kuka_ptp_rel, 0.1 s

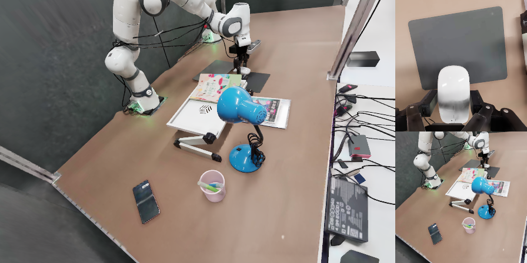R joints 21 36 23 -103 -19 135 66, 490 430 55, 0 0 -100, -21 -98 0, 54. Camera 826 -547 642, -46 51 -73, 86 47 -21

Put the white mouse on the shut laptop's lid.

PTP_REL {A1 0.60, A2 -1.11, A3 0.25, A4 -2.03, A5 0.06, A6 0.89, A7 1.21}
GRIP(14.4)
